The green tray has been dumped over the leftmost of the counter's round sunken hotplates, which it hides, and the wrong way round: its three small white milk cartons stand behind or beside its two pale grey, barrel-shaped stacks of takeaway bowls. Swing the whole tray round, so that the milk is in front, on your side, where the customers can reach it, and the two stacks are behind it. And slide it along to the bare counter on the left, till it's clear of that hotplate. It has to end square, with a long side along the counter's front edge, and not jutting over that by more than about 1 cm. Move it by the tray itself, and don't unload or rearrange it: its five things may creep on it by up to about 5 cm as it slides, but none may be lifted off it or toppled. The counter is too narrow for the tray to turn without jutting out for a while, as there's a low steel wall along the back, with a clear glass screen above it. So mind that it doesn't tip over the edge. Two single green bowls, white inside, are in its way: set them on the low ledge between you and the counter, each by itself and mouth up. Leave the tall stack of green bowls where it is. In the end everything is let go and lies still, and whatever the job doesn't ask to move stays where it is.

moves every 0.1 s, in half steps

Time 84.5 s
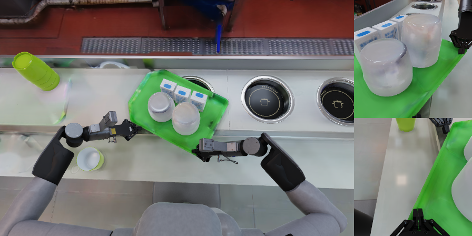C571 R504720288422562503504500600000e612691230 L451719315581554525529500404000e375665223

R443494462500484504500 L478500531500484500500
R442494466500488504500 L480500533500484500500
R440494468500490504500 L482502533500484500500
R438494474502492504500 L486502535500484500500
R438494478502494504500 L488502535500484498500
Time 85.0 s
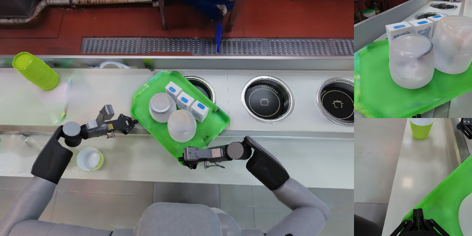C571 R490720280421561496495500600000e605698235 L447719324576554536542500409000e375665223

R437494480500496504500 L492498535502486498500
R435494484500496504500 L492500537500486500500
R437494490500494504500 L496498534500486500500
R441494494500494504500 L498498532502488498500
R452496499 L500498526502490498500e508524503
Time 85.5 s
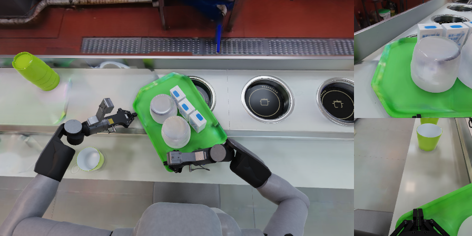C571 R475720276419559492490500600000e594705241 L445719332572553545553500415000e376668225

R462496502 L501498522500492500500e508524503
R474496504 L501500514
R482498505 L503500508500496500500
R490498507 L500500504
R496500506
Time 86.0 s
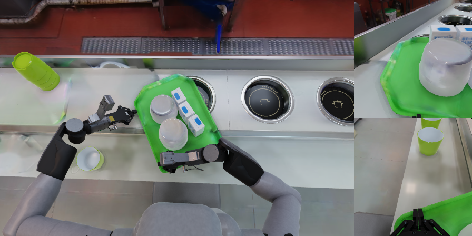C571 R470719275419558491490501599000e590707244 L445719335570553548556500417000e377671225

R501500508
R501500508
R500500506
R500500506
R500498506
R500498504
R500498504
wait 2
R520472497 L496482494
R540446493500500502500 L489464489
R581446511502506500500 L492456470500508504500
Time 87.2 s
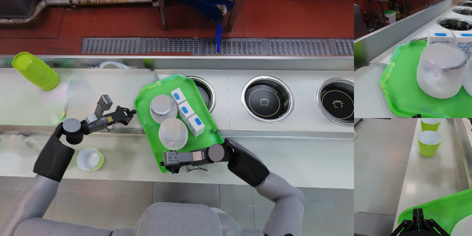C571 R476713275419558492491500600000e594704242 L445714333571553546555500416000e376668224

R612458529502514498500 L503458452501516508500
R635480546500518496500 L524476438499522512500
R644494551500518494500 L538494431499528514500
R648502557499520492500 L545502427499530514500
R648502557497520492500 L546500429499528514500
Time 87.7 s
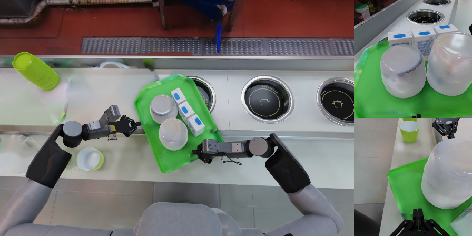C571 R509707287420560504505500600000e613691228 L453711315574561529535503406000e374660221

R644504563497520492500 L548500429499530514500
R641504571497522490500e548420463 L548500431499530514500e502512504
R607504599495526488500e527446514 L550498431499528514500
R578508627497528484500 L552498429499528512500
R513502639497526486500 L550498429499530512500
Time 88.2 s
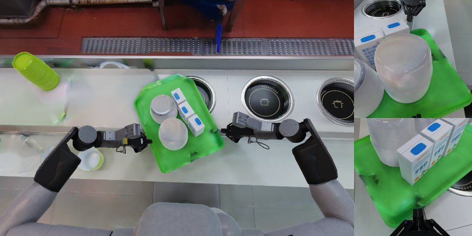C571 R536710312430568519527501596000e617681230 L466712296570571508508503400000e375662223

R461498643495526486500 L550498431499530514500
R423492637497520490500 L552496433499530512500
R414490634497520490500 L552496431499530512500
R412494630495520488500 L544504443501528512500
R410496630495518488500 L539508453501526510500
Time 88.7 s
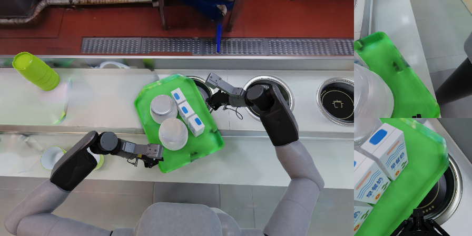C571 R520712347444578529547501588000e597685262 L477713279560579489482500402000e378670230

R415498620497518490500 L528522472500514504500
R423500609497518490500 L519532485e501498510
R438518570496512492500 L508538494e498490504
R452534539496506496500 L502534498
R471544514 L500520504
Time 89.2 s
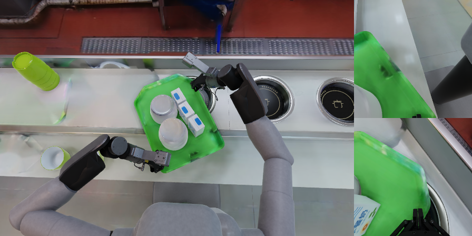C571 R506715367453582533557500582000e576681277 L481720275559579487478500403000e379672232

R480544497 L498508504
R490528495 L498502504
R498512496 L496502504e498492506
L496502504e498490506
L496500506
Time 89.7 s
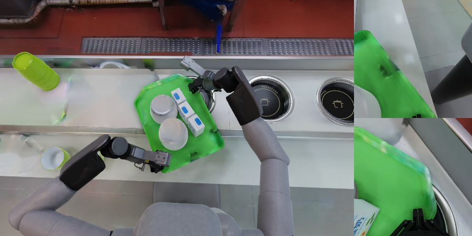C571 R504721366453582533557500582000e573683277 L481721275559579486478500402000e378671232

L498500504
hold
hold
R506500504 L488500503
R511498509 L474500502
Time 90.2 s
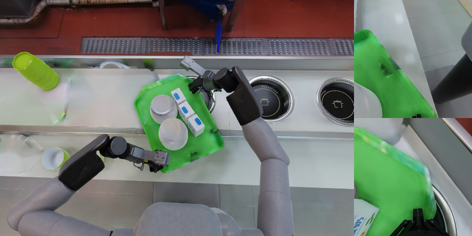C571 R504721366453582533557500582000e573683277 L481721275559579487478500403000e378670232

R519500509500498498500 L458500507500494504500
R522500507498494496500 L449502511500490504500
R530500500498494494500 L441502520500486504500
R538500498498494494500 L430506527498482506500
R539504489498494494500 L428508533499480508500
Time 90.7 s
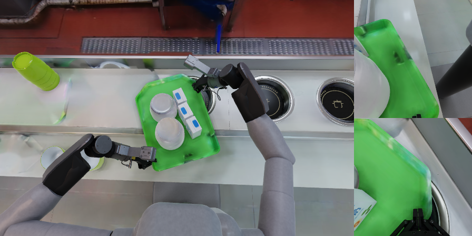C571 R509720366452583528552501585000e577680278 L467720280559581493488501401000e374660224

R539504485497494492500 L430508536499480508500
R535504480497492492500 L432506540499480508500
R531502480497492492500 L435506544501480508500
R529502476498492494500 L435508548500478506500
R528502474498492494500 L437506550498478504500
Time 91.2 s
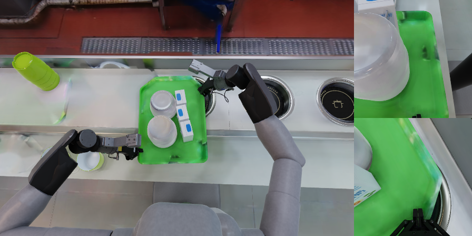C571 R515721361454586523546500589000e582677277 L454720290556583502503501400000e373654220

R526504470500492496500e537482488 L437506552498478504500
R524504470500492496500e539482487 L439506554498478504500
R526506468500492494500 L444506558498478504500
R500500500500500500500 L500500500500500500500
R500500500500500500500 L500500500500500500500
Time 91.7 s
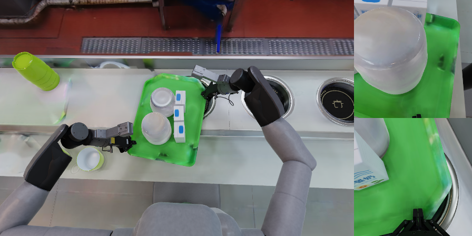C571 R518721355454587520540500592000e589675274 L446720298555583507514499401000e373654220

R502498496 L505506488
R506498496 L503506490
L503502492
hold
hold
R502506494498502498500 L494506498500498502500
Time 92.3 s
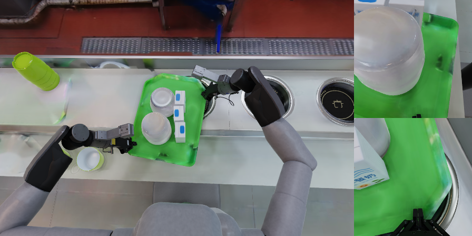C571 R518720355455587520540500592000e590675274 L446720297554584508514500401000e373654220

R503510492 L488510499500496504500
R505508486 L478508505498494502500
R509506481498498498500 L473504512498490500500
R512504475498494498500e525484490 L466504528500486500500
R514504471498492498500e529482488 L456506541500484504500
